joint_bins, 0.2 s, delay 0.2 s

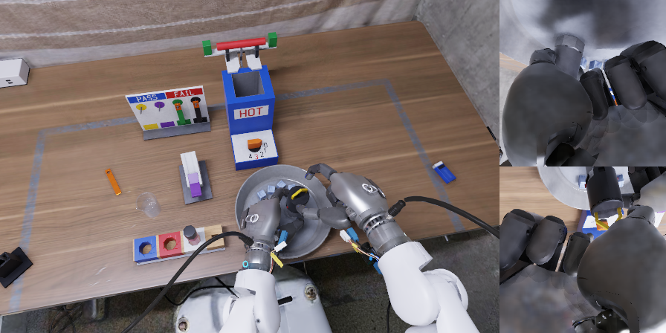R joints -100 -20 -3 -147 -56 -29 22, 396 -160 138, 38 60 -71, -85 53 -1, 61, tips -18 -132 239, -16 -201 238, 4 -143 136, 26 -145 127, 36 -153 115. L joints 59 17 62 -112 42 45 15, 403 -147 35, 20 -62 -76, 95 30 0, 35, tips -49 149 224, -50 193 226, -16 144 127, 5 147 123, 21 152 116. Camera 171 6 763, 45 -9 -89, -20 -98 0

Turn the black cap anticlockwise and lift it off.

129 128 127 129 128 128 128 173 128 128 128 128 128 128 128 128 128 128 128 128 128 128 128 128 128 128 128 128 128 128 60 128 128 128 128 128 128 128 128 128 128 128 128 128 128 128
